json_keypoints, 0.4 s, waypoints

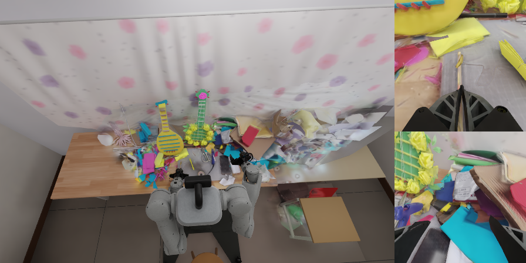R 364 -302 174, 80 20 -57, 26 -96 3, 82. L 314 137 18, 75 -5 -66, -6 -100 0, 4. Camera -110 0 1374, 49 -1 -87, -5 -100 -2
{"right": {"points": [268.2, -325.9, 242.5, 350.4, -252.5, 172.8, 377.4, -351.0, 175.6]}, "left": {"points": [223.9, 143.0, 96.7, 313.2, 125.8, 17.5, 314.6, 149.2, 17.5]}}

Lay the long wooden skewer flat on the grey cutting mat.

{"left": {"points": [222.7, 138.1, 91.3, 312.1, 123.4, 12.0, 313.2, 143.3, 12.0]}}
